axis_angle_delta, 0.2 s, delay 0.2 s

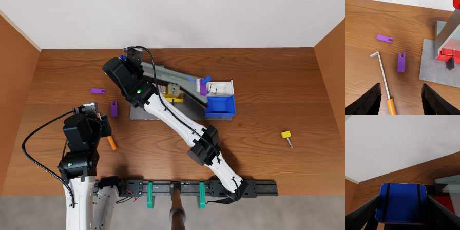R 470 197 289, 86 25 -44, 0 -87 -50, 52. L 261 294 239, 75 14 -64, 18 -98 -1, 48. Camera 49 9 891, 32 1 -95, 0 -100 -1

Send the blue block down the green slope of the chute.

right position: 0.2 0.4 -1.6; rotation: -0.80 0.59 -0.09 1.0; gripper: 1.1
left position: 0.0 0.0 0.0; rotation: -0.19 0.57 0.80 0.1; gripper: 4.8
